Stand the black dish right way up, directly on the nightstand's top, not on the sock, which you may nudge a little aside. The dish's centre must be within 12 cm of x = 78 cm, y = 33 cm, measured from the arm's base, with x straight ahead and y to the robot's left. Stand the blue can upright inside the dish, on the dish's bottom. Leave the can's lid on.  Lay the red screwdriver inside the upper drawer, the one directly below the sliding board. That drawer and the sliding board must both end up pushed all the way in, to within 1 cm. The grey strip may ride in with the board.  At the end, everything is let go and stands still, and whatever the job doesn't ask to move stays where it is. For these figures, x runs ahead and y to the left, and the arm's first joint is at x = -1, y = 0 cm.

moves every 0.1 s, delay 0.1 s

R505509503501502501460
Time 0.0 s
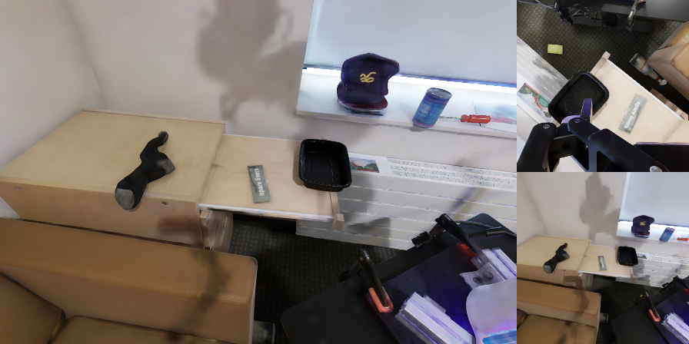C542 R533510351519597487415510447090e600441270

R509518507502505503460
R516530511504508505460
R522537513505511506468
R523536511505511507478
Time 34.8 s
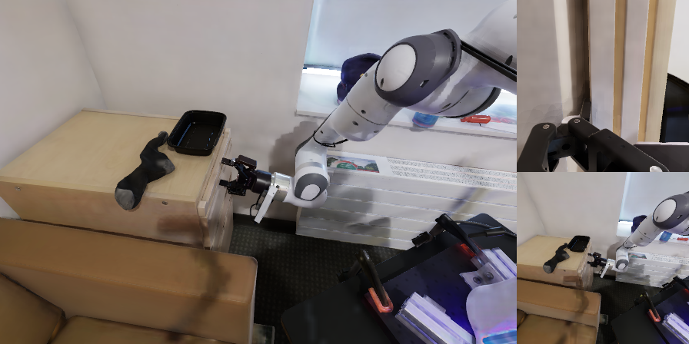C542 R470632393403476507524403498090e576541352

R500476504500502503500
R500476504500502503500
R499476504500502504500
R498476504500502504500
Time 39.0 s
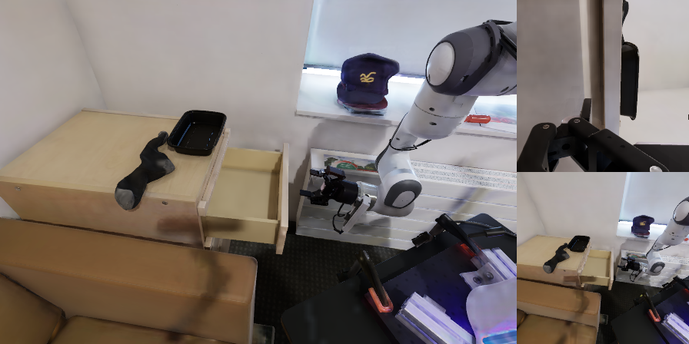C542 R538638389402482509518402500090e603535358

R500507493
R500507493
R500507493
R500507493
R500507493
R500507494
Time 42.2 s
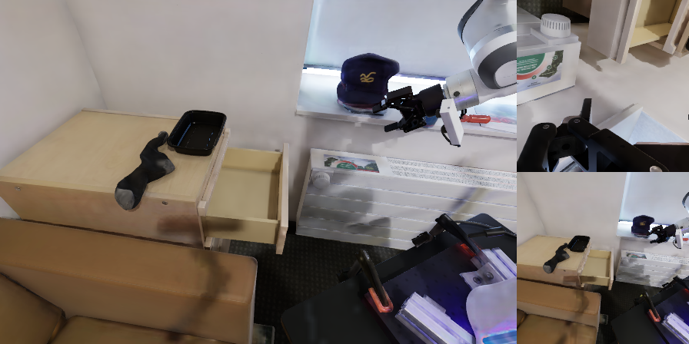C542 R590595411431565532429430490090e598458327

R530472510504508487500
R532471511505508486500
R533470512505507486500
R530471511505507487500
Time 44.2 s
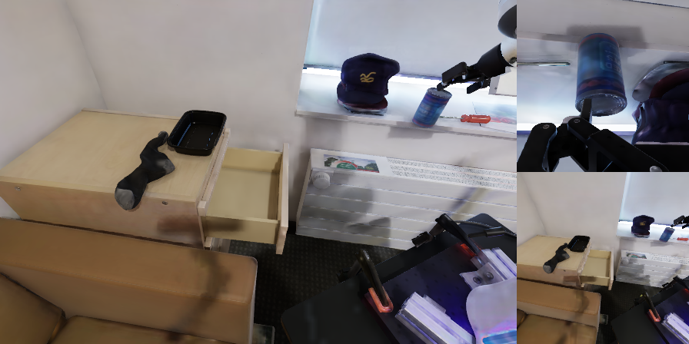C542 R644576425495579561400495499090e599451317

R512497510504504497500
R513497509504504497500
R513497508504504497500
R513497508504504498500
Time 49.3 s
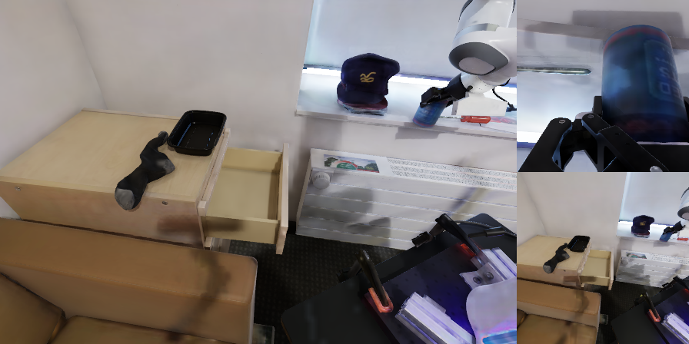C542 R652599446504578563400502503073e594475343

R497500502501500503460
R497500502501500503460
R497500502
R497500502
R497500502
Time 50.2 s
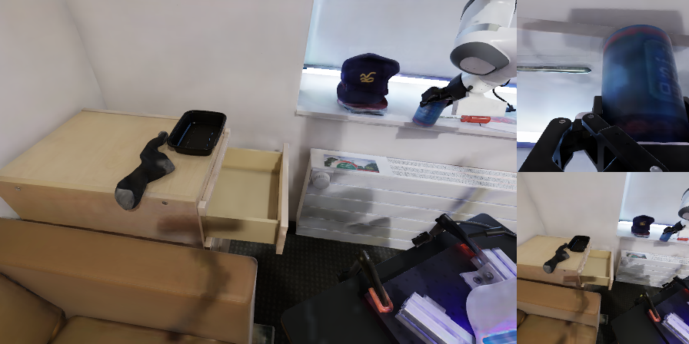C542 R653599447503577564400501504073e595475343

R496457495
R496454493
R498455491
R499467489
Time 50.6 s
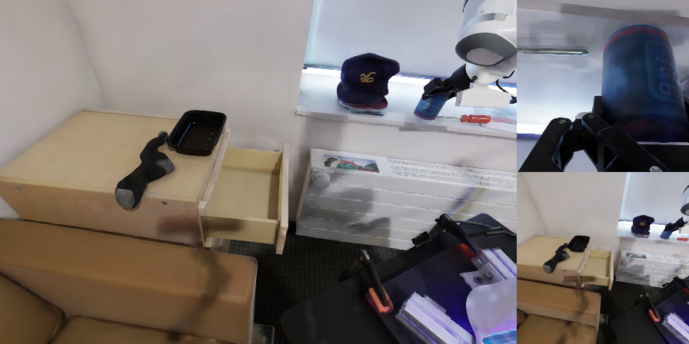C542 R652591449501577564400499503073e595472340

R499478488
R499487488
R500491489
R500492491
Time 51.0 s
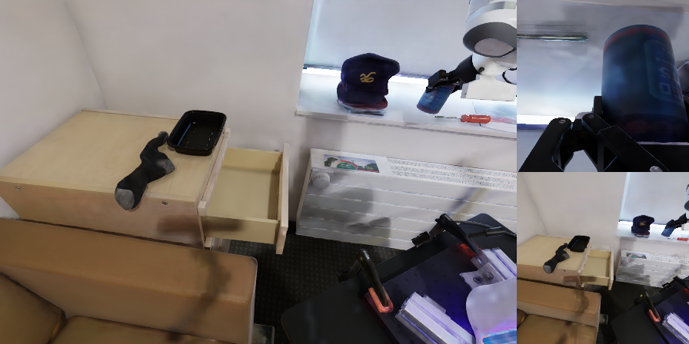C542 R652587448501576565400498503073e596468337

R500491492
R500490493
R500490493
R500490493
R500490493
R500490493
R499491494
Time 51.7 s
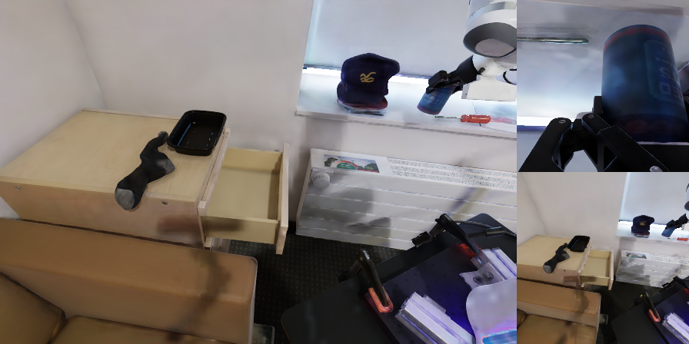C542 R652587447501577564400499503073e596468337

R498492495
R498495496
R499498497
R500500498
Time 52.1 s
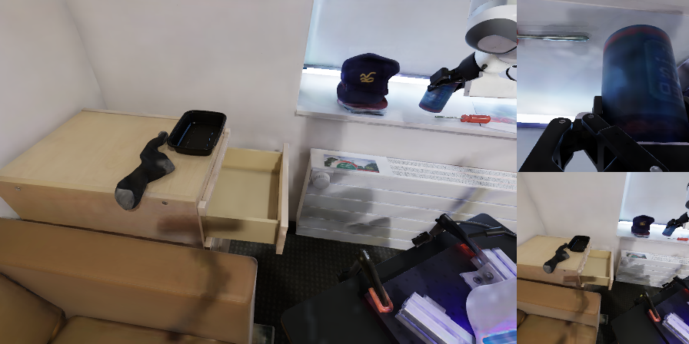C542 R652584446502577564400499503073e596466336

hold
hold
hold
hold
R489498497500498499490
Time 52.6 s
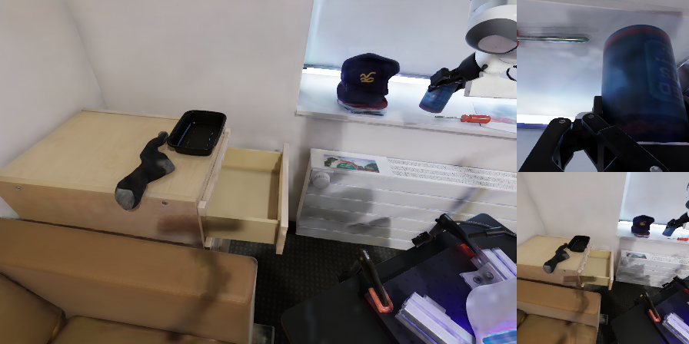C542 R652585446502577564400499503073e596466335

R477498493500496499490
R464497489500493499490
R456495487501492499490
R455493486501491499490
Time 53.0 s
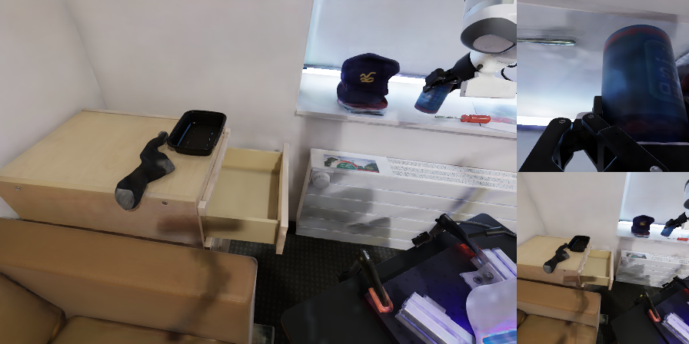C542 R645585444500578563400500500073e594464334

R454492485502491500490
R453492485502491500490
R453492485502491500490
R453491485502491499490
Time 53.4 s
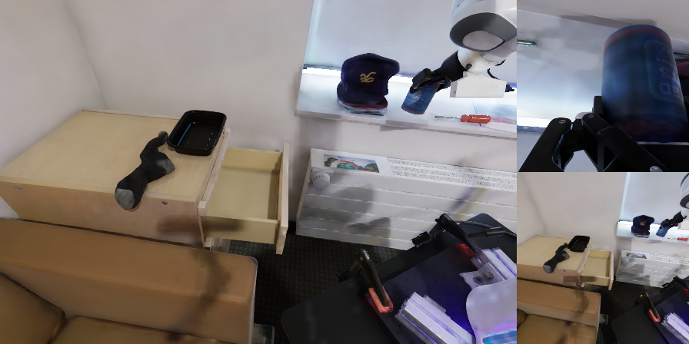C542 R632584440494578562400499492073e591460329

R452491485503491499490
R453491485503491500490
R452492485503491500490
R453492486503491500490
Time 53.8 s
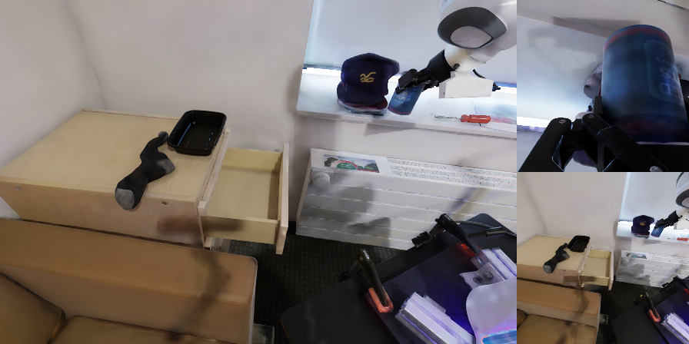C542 R617583436489578561401499484073e589457324

R453491487503491499490
R453492488502491499490
R452492489502491499490
R453492490502491499490
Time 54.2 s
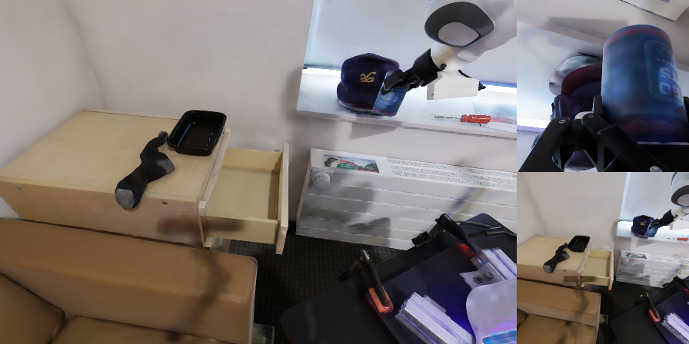C542 R603582432484578560403499475073e587454319

R453493491503491499490
R453494491503492500490
R453495492503492500490
R453495493502492500490
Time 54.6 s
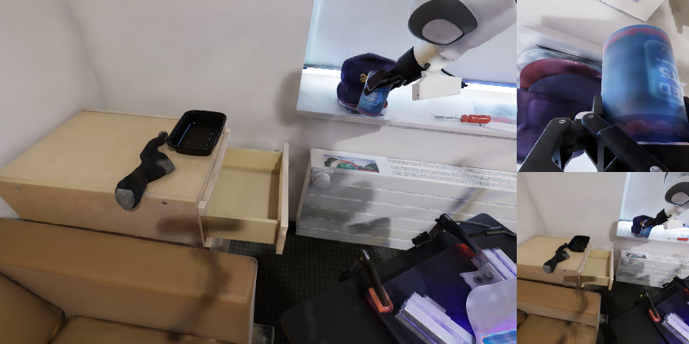C542 R588581429478578559406499467073e585453316

R452496494502492499490
R453496495503492499490
R452497496503492499490
R452497498503492499490
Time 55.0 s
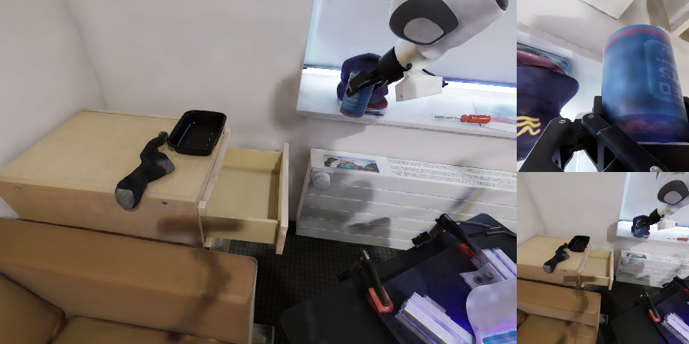C542 R574581426474578557409499459073e583452314

R453497500503492499490
R452497503503493500490
R452498505503493500490
R452500506503493499490
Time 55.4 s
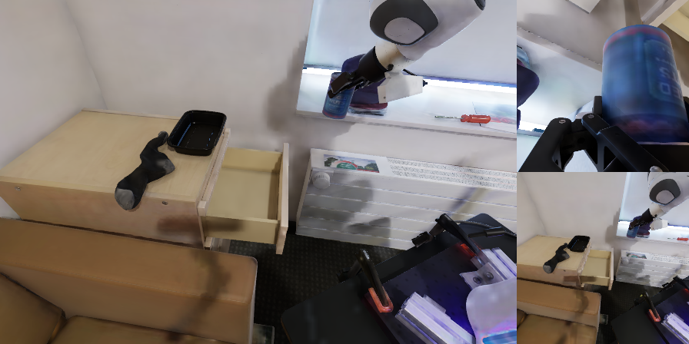C542 R559581423468578554413498452073e580452313

R452503507502493499490
R451506508502493499490
R451509510502494499490
R451511511501494498490
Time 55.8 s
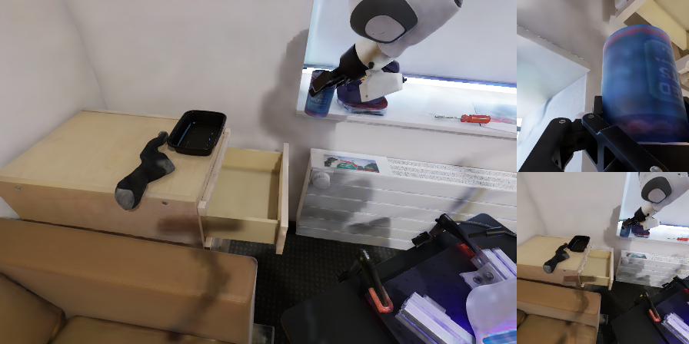C542 R545580422463577552417498444073e577453312

R450512511501494498490
R450512511501494499490
R449513511500494499490
R450513511500495499490
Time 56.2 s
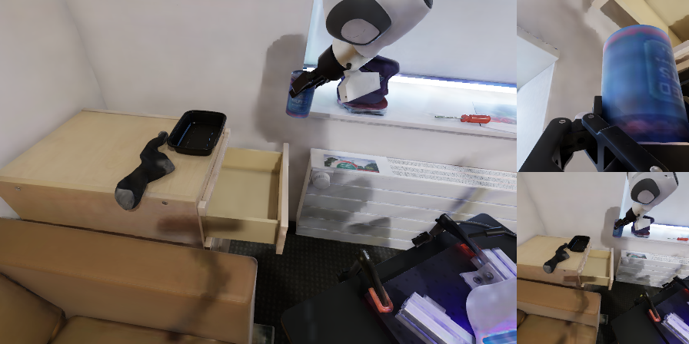C542 R530581422460577550422499438073e572455314

R450513511500495499490e472521512
R449513511500495499490e472522512
R448514511500494499490
R449514511501494499490
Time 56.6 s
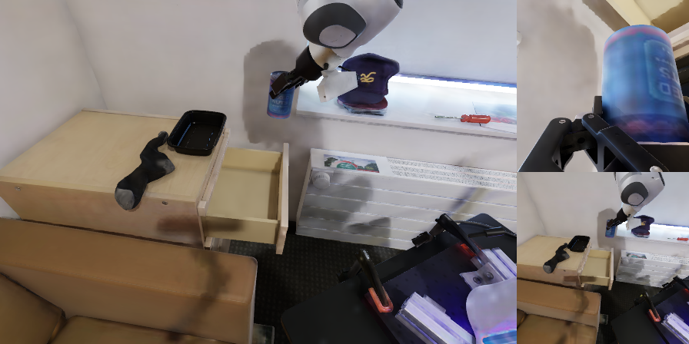C542 R516582421456577547426499432073e567459315

R449514511501495499490
R449515511500495500490
R449515511500495500490
R448515510500495500490
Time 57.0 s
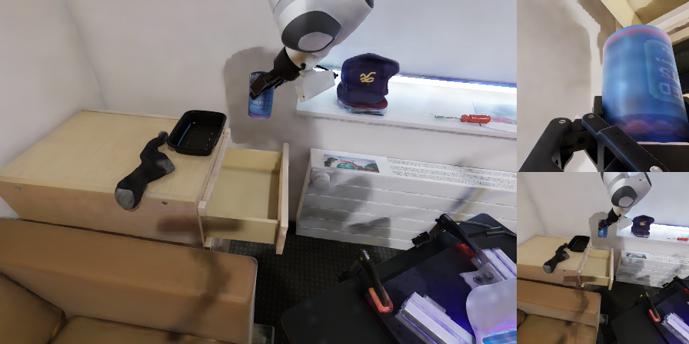C542 R501583421453577543432500427073e561463316

R447516510500494500490
R447516510500494500490
R447517510500495500490
R446517509500495500490
